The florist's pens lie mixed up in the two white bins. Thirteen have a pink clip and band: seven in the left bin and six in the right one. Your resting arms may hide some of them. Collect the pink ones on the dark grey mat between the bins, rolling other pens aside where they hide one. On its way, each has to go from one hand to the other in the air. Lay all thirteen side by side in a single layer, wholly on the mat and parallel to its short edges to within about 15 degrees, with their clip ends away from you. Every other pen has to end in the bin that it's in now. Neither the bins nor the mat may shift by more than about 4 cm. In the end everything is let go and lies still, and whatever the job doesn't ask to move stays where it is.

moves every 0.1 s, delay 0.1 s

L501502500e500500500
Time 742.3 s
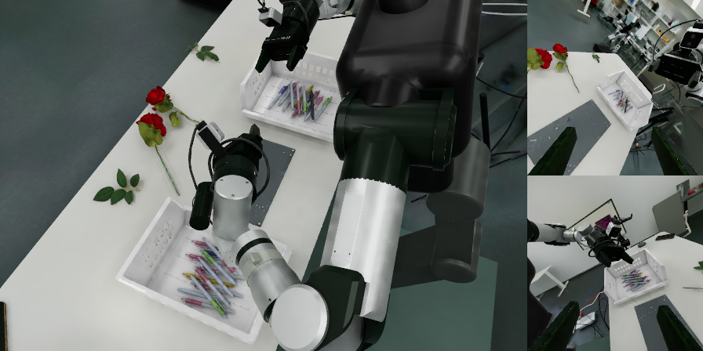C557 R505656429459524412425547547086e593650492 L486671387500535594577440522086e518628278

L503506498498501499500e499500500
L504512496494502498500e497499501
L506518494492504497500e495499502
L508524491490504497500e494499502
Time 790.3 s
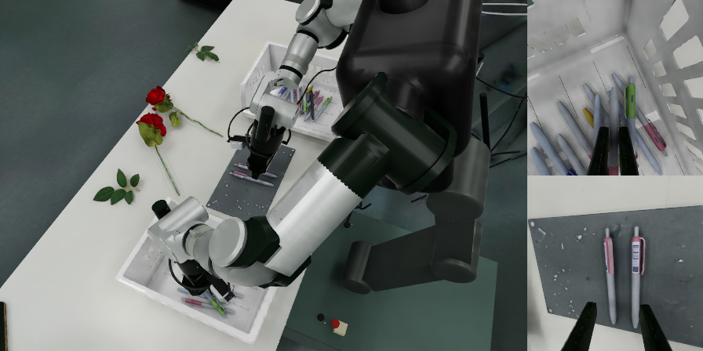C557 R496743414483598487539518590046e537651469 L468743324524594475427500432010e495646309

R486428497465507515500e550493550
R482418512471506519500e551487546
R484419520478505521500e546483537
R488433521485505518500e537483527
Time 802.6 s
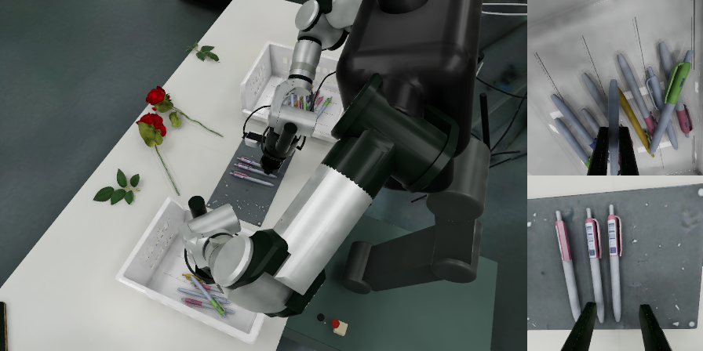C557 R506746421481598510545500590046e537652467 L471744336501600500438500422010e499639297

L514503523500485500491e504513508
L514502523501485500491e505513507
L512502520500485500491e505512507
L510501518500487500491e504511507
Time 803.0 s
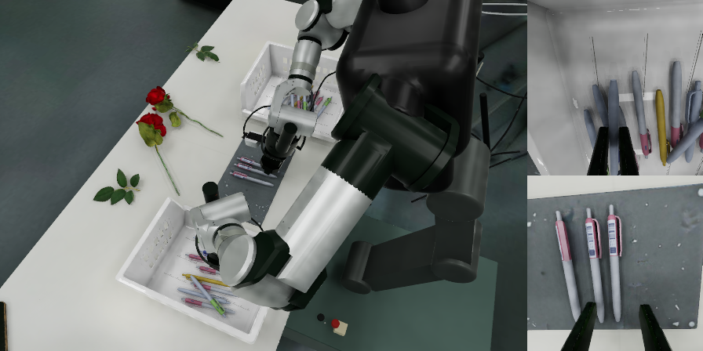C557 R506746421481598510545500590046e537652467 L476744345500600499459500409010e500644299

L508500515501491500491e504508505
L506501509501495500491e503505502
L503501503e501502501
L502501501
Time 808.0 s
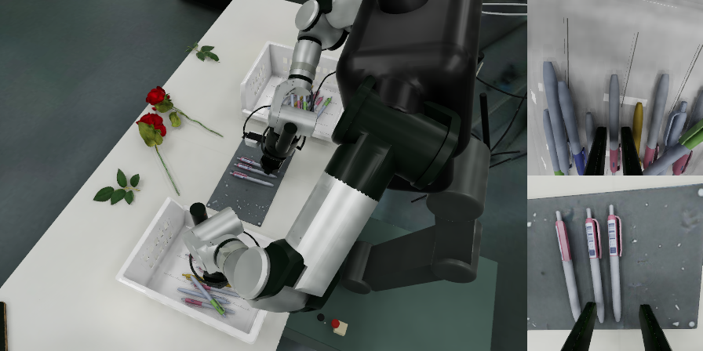C557 R506746421481598510545500590046e537652467 L471750335500600500476500403014e505648298

L499502501500501500485
L499501501500501500485
L499500501500500500491
L499500501500500500491
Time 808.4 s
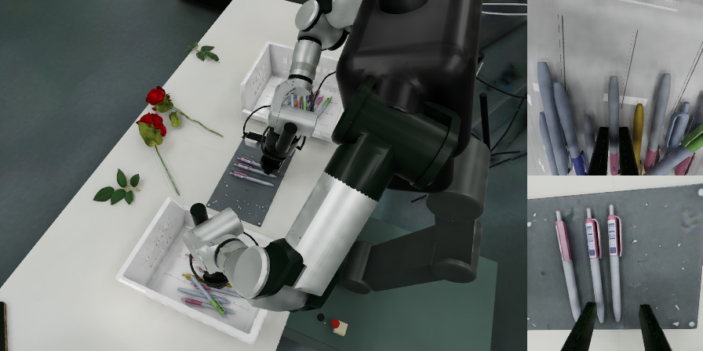C557 R506746421481598510545500590046e537652467 L471750336500600500476500403009e505648298

L499500501500500500491
L500494500
L500488500
L499486498
L500491498
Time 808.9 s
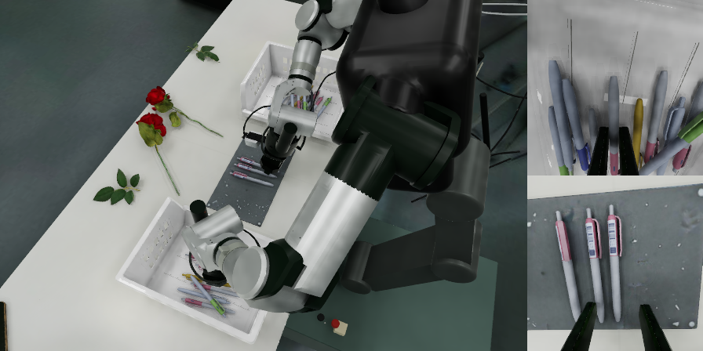C557 R506746421481598510545500590046e537652467 L471747336500600500475500403009e505647297

L500497498
hold
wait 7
R501499496497500499500e502500503
R505496488490500497500e508501510
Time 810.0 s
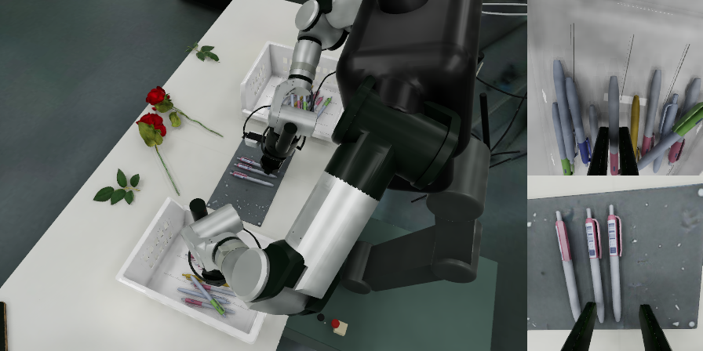C557 R506746421481598510545500590046e537652467 L471746336500600500475500403009e505645296

R509489478481500495500e516502519
R506479473474501496500e524502527
R495465473469502500500e530500531
R483451481468503507500e535497534
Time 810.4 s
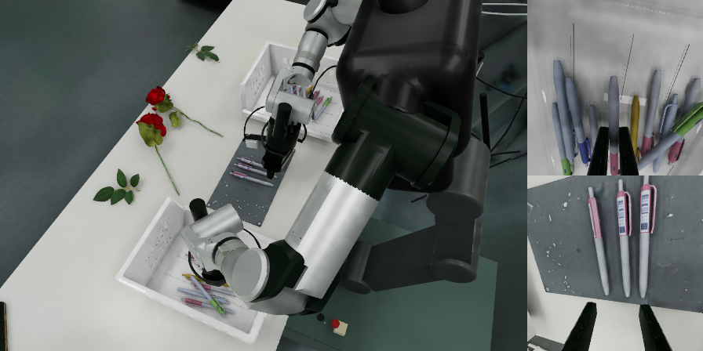C557 R507739411486597478544526586046e545652476 L471746336500600500476500403009e505645296

R473439494470504513500e539494534
R469432507474504518500e539491532
R467431517479505521500e536488528
R472438522485505520500e531487523
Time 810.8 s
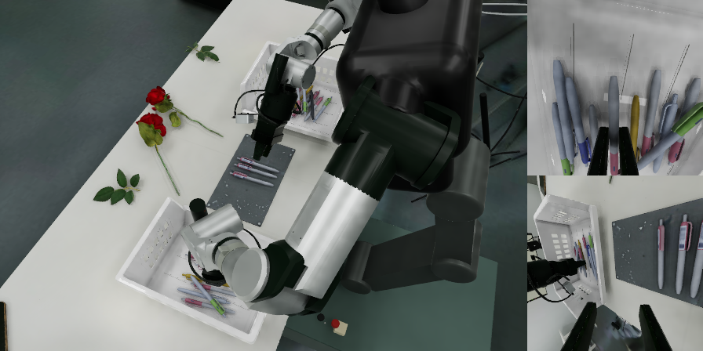C557 R496712408466574441535568565046e559650489 L471746336500600500476500403009e505645296

R480451521491504516500e524489516
R490470514495502509500e514493509
R497489506498501503500e506497504
R500498501
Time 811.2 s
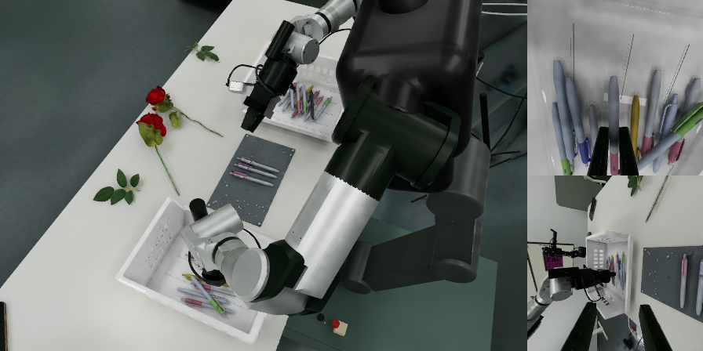C557 R488695415451558435523581554046e568646495 L471746336500600500476500403009e505645296

hold
hold
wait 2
L501498511503500499491e500502502
L503492541511500496491e499508509
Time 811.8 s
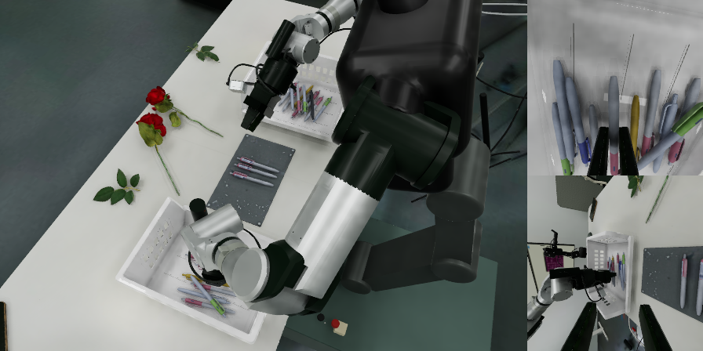C557 R489695415450558435523581554046e568646495 L471746336501600500476500403009e505646297

L506482580521500492491e497515519
L507465611529501490491e496520528
L509446625535503489491e496522534
L511428626539505489491e496521537
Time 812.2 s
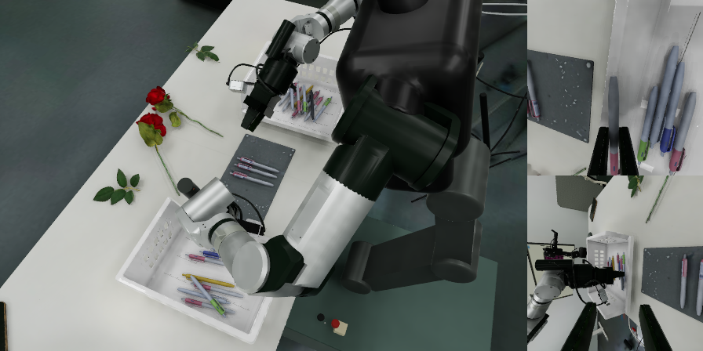C557 R489695415450558435523581554046e568646495 L475735371514594532477535409009e504652305

L512417613539506490491e497518538
L511415592536507492491e498514535
L509427565529506495491e499510528
L505453537517503497491e499505517
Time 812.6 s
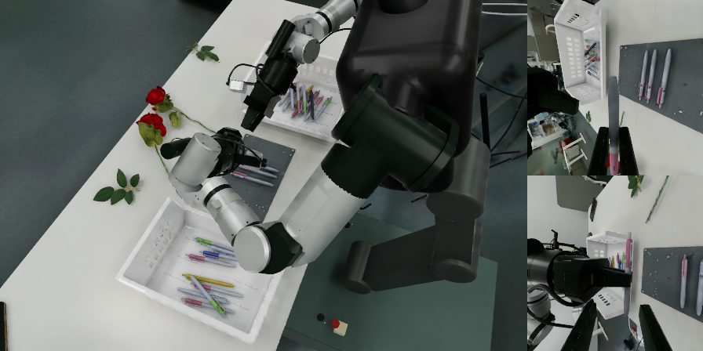C557 R489695415450558435523581554046e568646495 L481703413531561573479579442009e503658318

L502481515507501499491e500502508
L501495505
L501498502
L501499501
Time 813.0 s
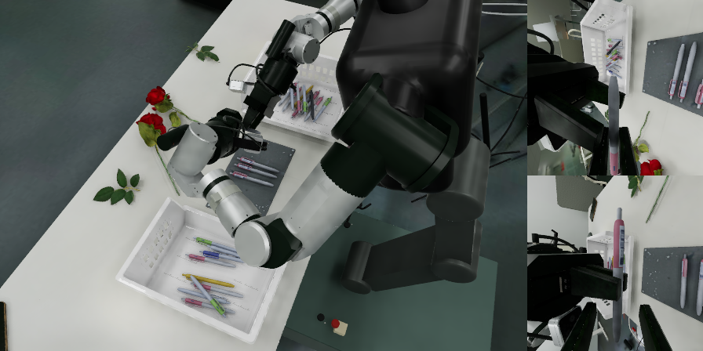C557 R489695415450558435523581554046e568646495 L481695419533553578480585451009e503660322

hold
L500499502
L500499502
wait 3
R499501500500500500467
R499501499500500500467
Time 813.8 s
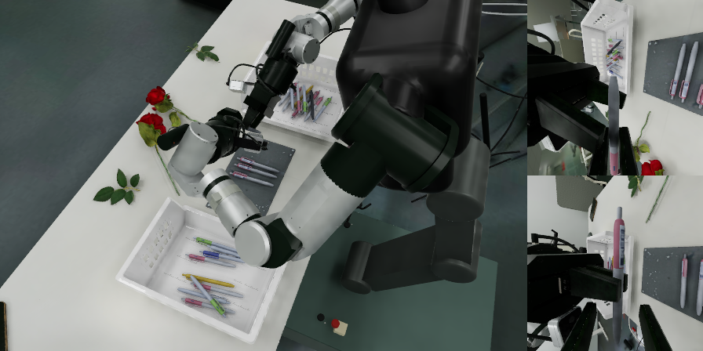C557 R488695415450558435523581554040e568646495 L481695419533553578479585451009e503660322

R499501500500500500468
R499501500500500500484
R499500500500500500492
R500500500500500500492
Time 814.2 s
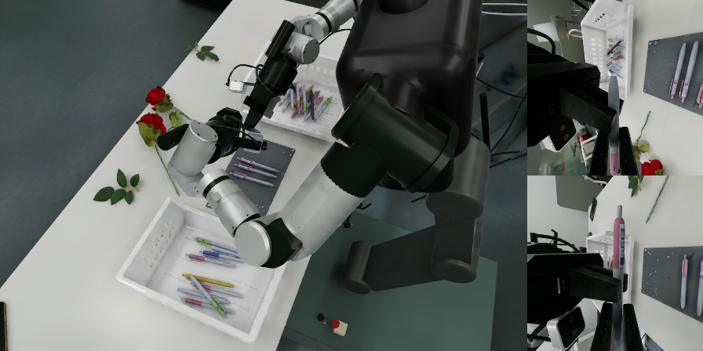C557 R488695415450558435523581554010e568646495 L481695419533553578480585451009e503660322

R500500500500500500492
L501500500500500500514
L500500500500500500514
L500499498500500500510
L499498497
L499497496
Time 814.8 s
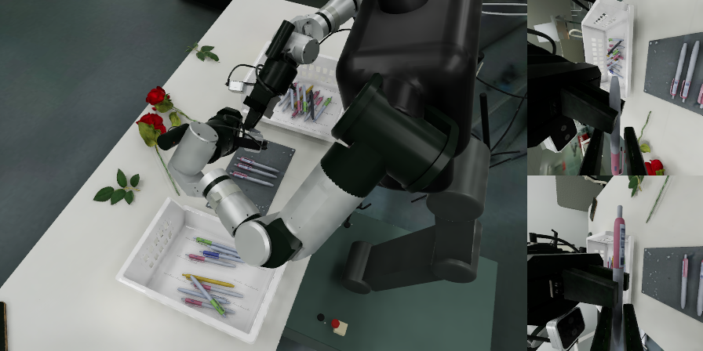C557 R488695415450558435523581554010e568646495 L481694420533552578479585452022e503660322

L498498495
L499499495
L499499495
L499499496
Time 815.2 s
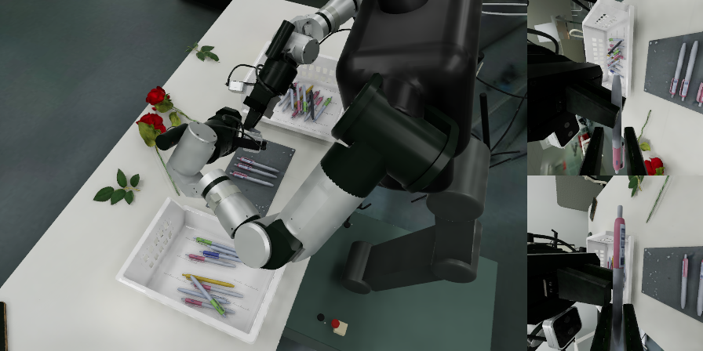C557 R488695415450558435523581554010e568646495 L481693419533552579479585452022e503659321

L498499496
L499498496
L499498496
L499499495
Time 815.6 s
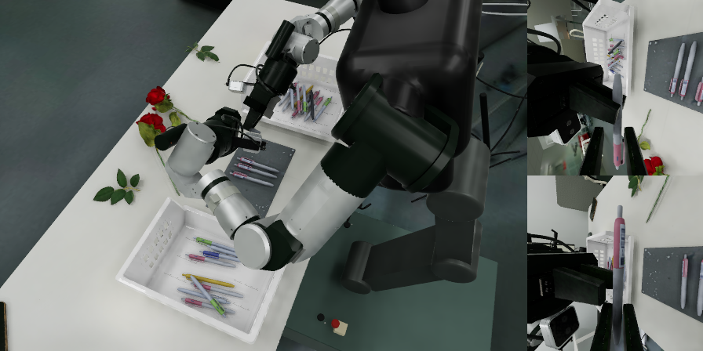C557 R488695415450558435523581554010e568646495 L481692418533552579479585452022e503659320

L498499495
L498499496
L499499496
L499499497
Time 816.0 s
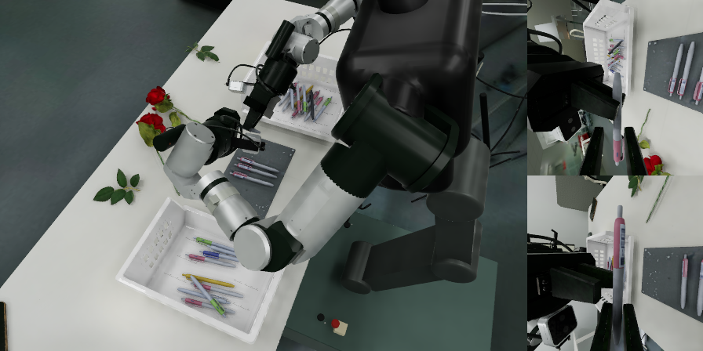C557 R488695415450558435523581554010e568646495 L480692417533552579479585452022e503659320

L500500498
L500501498
L500501498
L500501498
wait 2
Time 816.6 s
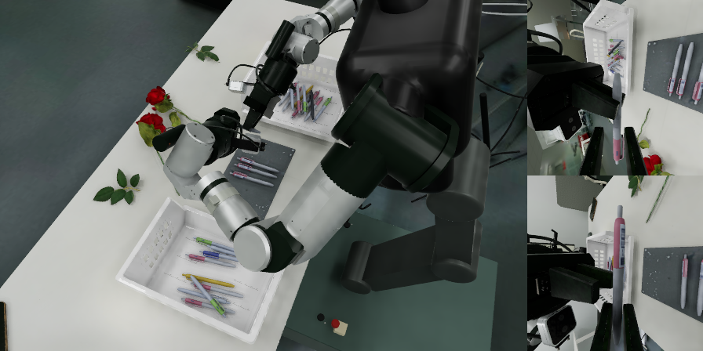C557 R488695415450558435523581554010e568646495 L480691416533553578479585452022e503658319

hold
L497507497497499500500e499499499
L492525488491497502500e498497497
L484547475483495505500e497495493
L477565460476492508500e497493490
L472573444472491511500e497492488
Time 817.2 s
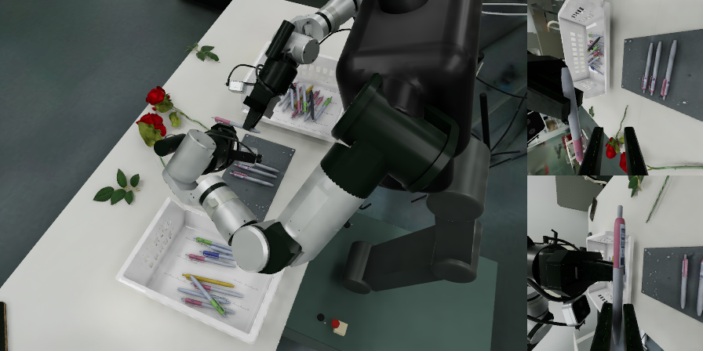C557 R488695415450558435523581554010e568646495 L475706408525568569479573435022e502657317

L469573428470492513500e497491486
L467568416469493514500e497490485
L468557412471495515500e497490486
L470543415474497515500e498490487
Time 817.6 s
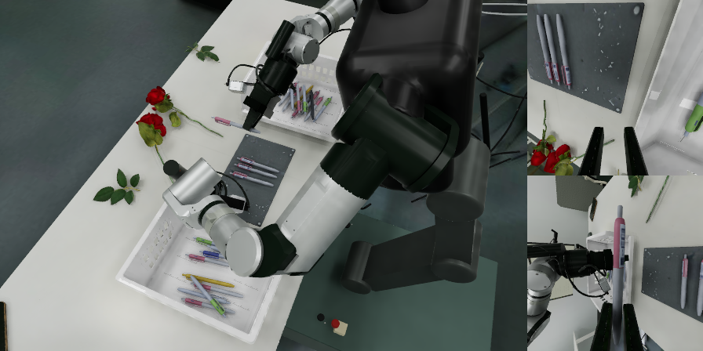C557 R488695415450558435523581554010e568646495 L461735377502594534477534409022e501653311

L474530423478499513500e498491489
L481518440483500510500e499493491
L489509465490500506500e500496495
L497504488497501502500e500499499
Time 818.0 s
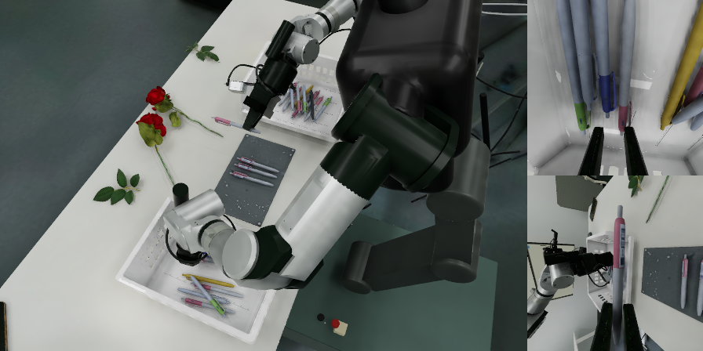C557 R488695415450558435523581554010e568646495 L451746349484599506476502403022e500650307

L500501498
hold
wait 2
R502509498501500497492e498503497
R511532493506499490492e489507492
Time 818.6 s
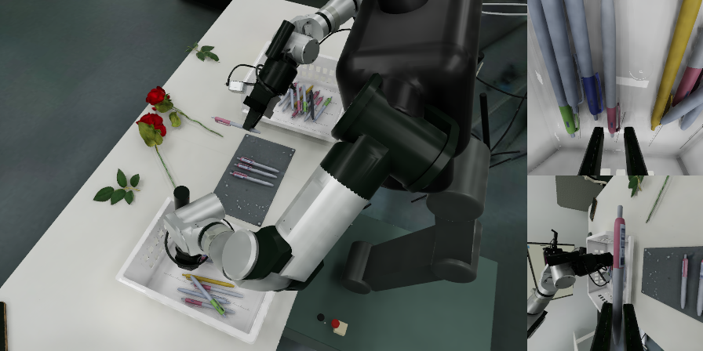C557 R489695415451558435523580555010e567647494 L450746347483598504476500403022e500650307

R522560488513497482492e478512484
R531577488521496478492e468514476
R535582497528496478492e463514470
R532576510533496483492e461511467
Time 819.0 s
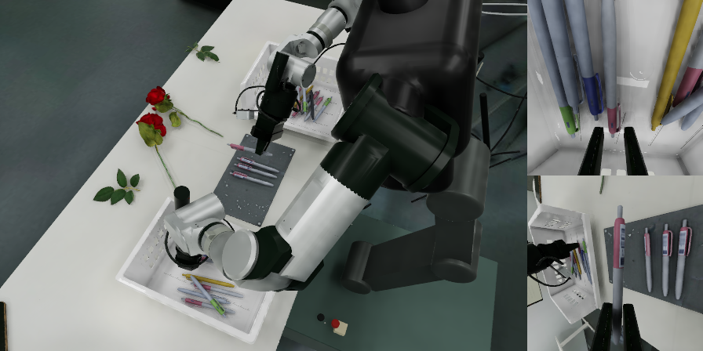C557 R499722413472583452541556572010e558651487 L451746347483598505475500403022e500650307

R522561525536497490492e462506466
R508542533535497497492e467503468
R496524531529498502492e474501473
R493510519518499503492e484500483
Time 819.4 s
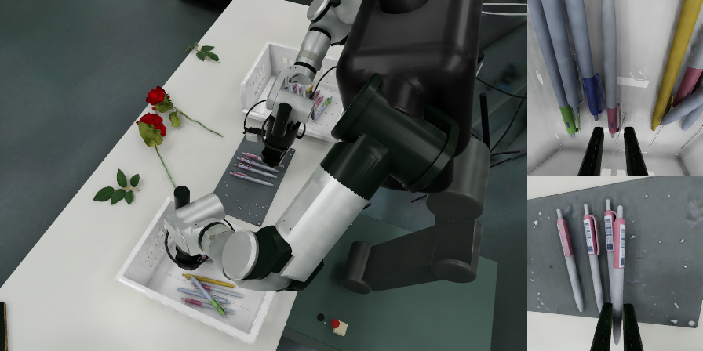C557 R507745424484599499544509589010e545653475 L451746347483598505475500403022e500650307

R496502506507499502492e493499493
hold
hold
hold
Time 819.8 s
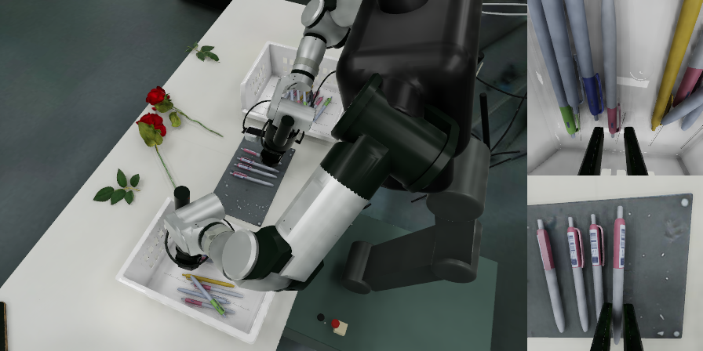C557 R505747427481598509544500590010e541653471 L451746347483598505475500403022e500650307

hold
R500503500 L500504500
R500507500 L499508500
R501508500 L500510501
R502507499 L499508502
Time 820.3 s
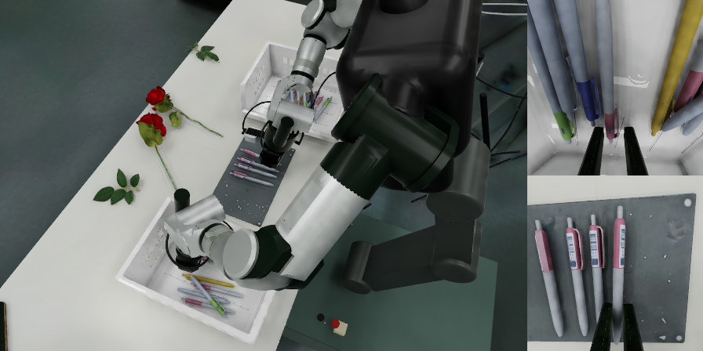C557 R505748427481598509543500590010e541654471 L451748346483598504475500403022e500651307

R502505500 L499504502
R502503500500500500514 L499501502500499500478
R501501500500500500506 L500501502500499500478
L500500501500500500486
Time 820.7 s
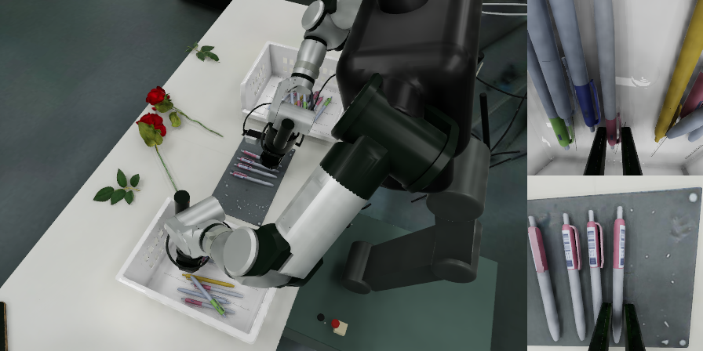C557 R505750427481598509543500590015e542655470 L450750347483598504476500403014e500651309

L500500501500500500486
L500500501500500500486
hold
hold
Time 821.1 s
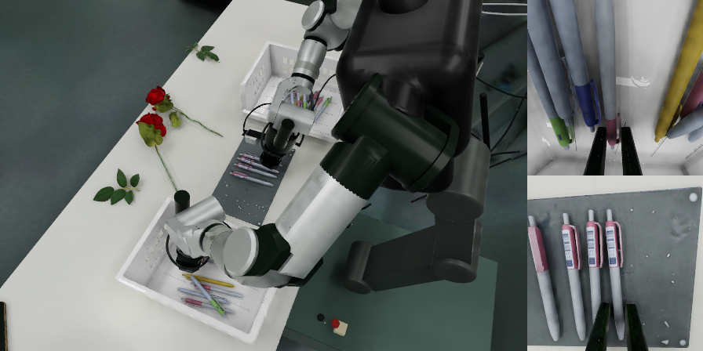C557 R505750427481598509543500590016e542655470 L450750347483598504476500403014e500651309

R500499500 L500498501
R500498500 L500495501
R500497500 L500494500
R500496500 L499494497
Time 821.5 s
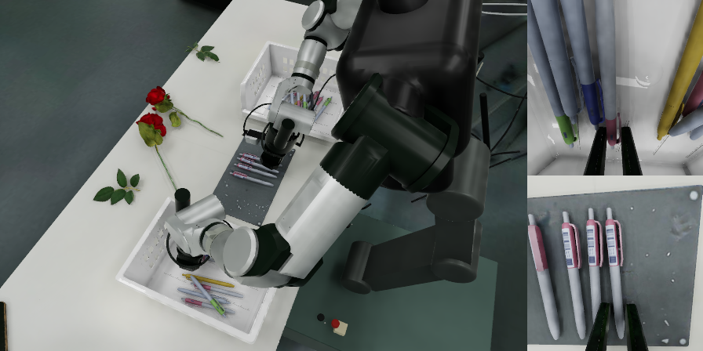C557 R506750427481598509543500590016e542655470 L451749348483598505476501403014e500651308

R499496500 L500494497
R498497501 L499495498
R498497501 L499496498
R499497500 L499496498
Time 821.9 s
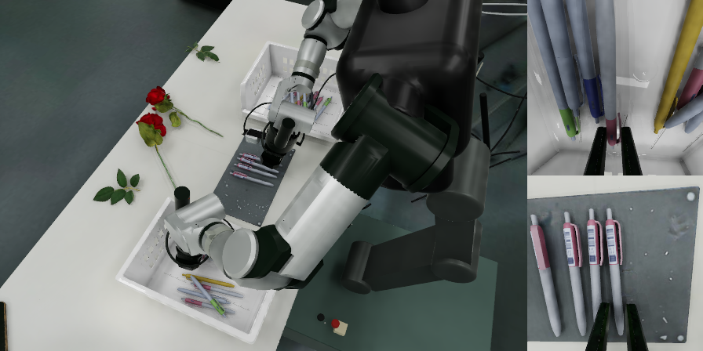C557 R506749427481598509543500590016e542654471 L451747347483598505476500403014e500650307

R499497500 L499496498
R498497501 L500496498
R498496501 L500496498
R498496500 L500496497
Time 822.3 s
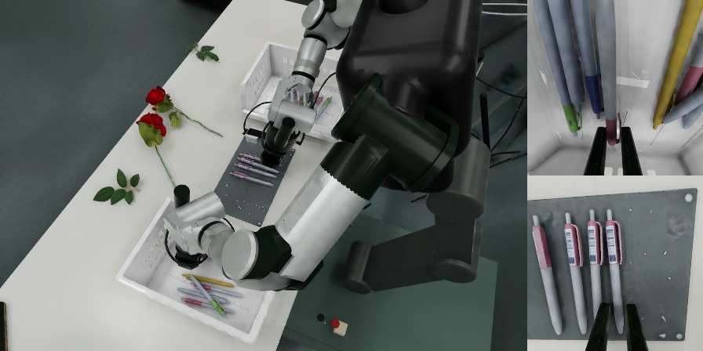C557 R506748427481598509543500590016e542654471 L450746347483598505476500403014e500650307

R499497500 L499496497
R499498500 L499497498
R499497501500500500531 L500498498
R499496501500500500531 L499499498
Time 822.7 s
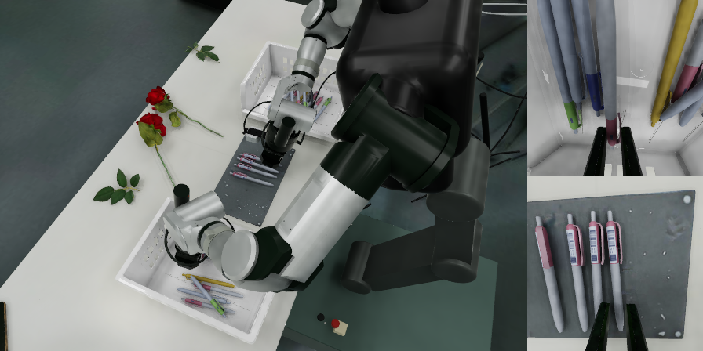C557 R506748427481598509543500590022e542654471 L451745347483598505476500403014e500649306

R498495501500500500518 L499499498
R498495500 L499499498
R498497500
R499498500
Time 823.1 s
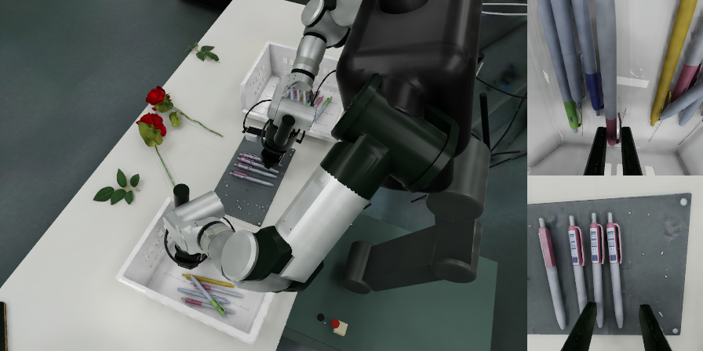C557 R506746427482598509543500590046e541653472 L450744347483598505476500403014e500649306

hold
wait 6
R502499495496500500500e503500503
R506493482486500499500e512501512
R508482468475500499500e524502522
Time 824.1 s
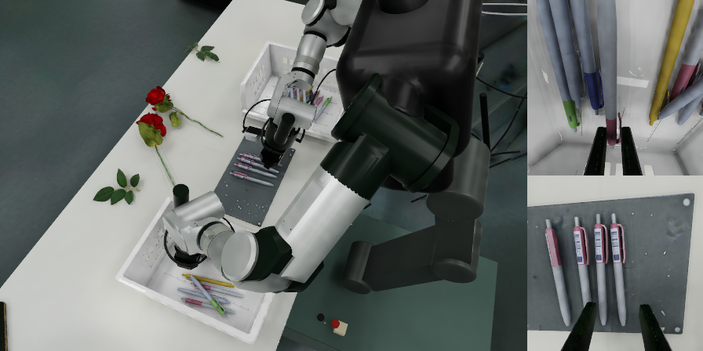C557 R506745425482598503543505590046e543653474 L450744347483598504476500403014e500649306

R502465464467502502500e535501530
R492446469464503508500e542497534
R482429481465503515500e546491535
R479420494470503520500e546487532
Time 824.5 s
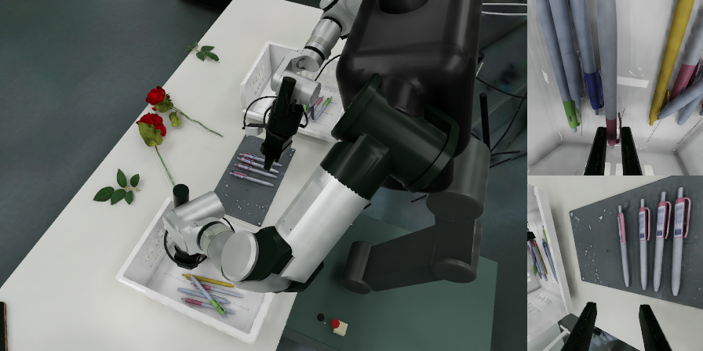C557 R504726410474586457540550577046e556652485 L450744347483598504476500403014e500649306

R480422506477504521500e541485527
R487435510484503518500e532485520
R494460509492502511500e520490512
R499486504498501504500e508496504
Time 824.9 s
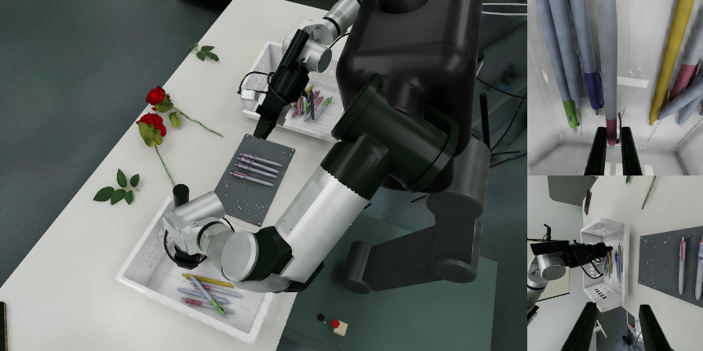C557 R497697411451559436524580555046e571647495 L450744347483598504476500403014e500649306

R500498500
hold
hold
hold
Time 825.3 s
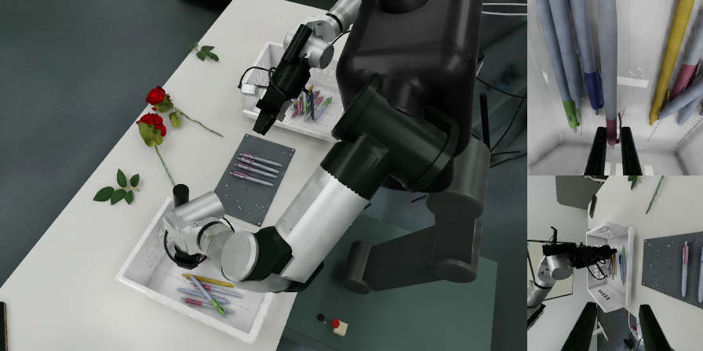C557 R496695412450558436523581554046e572646496 L450744347483598504476500403014e500649306

L505499510503500499490e501501501
L516494538511501495490e503504502
L531483573522503492490e506508504
L542467599532504489490e509511505
L548449607537505488490e510513506
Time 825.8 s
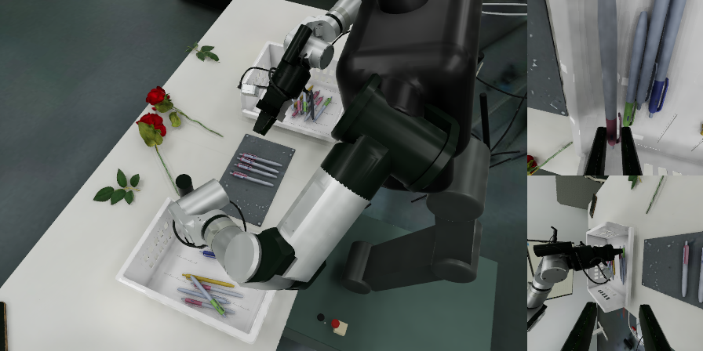C557 R496695412450558436523581554046e572646496 L460739368493596527474525406014e501651307

L548431603538505489490e511513506
L546420590537506489490e511512506
L538420570533505491490e511511506
L528433547526503493490e509509504
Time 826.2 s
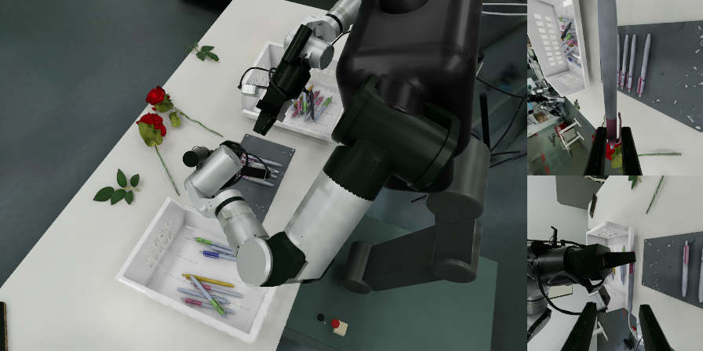C557 R496695412450558436523581554046e572646496 L479710408512568572476573436014e506656309

L517458526516502496490e506505502
L506484510506500499490e502502501
L501496503
hold
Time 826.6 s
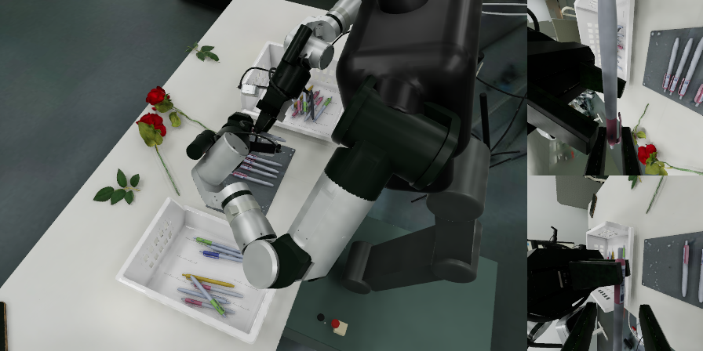C557 R496695412450558436523581554046e572646496 L485695417516552584479585452014e508658309

hold
hold
R500500501500500500467
R501500501500500500467
